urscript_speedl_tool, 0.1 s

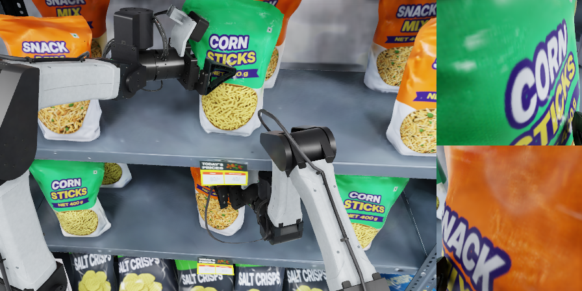R 32 750 707, -54 22 81, 83 1 55, 98. L -2 392 694, 86 19 47, 48 0 -88, 98. Camera 551, 0 67 74, 100 0 0

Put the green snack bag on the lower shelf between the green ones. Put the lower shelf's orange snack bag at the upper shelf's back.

speedl(in_tool([0.010, -0.002, 0.007, 0.00, 0.00, 0.00]), a=5) # right
rq_move(110) # right
speedl(in_tool([0.019, 0.021, 0.008, -0.07, 0.03, -0.04]), a=5) # left
rq_move(108) # left
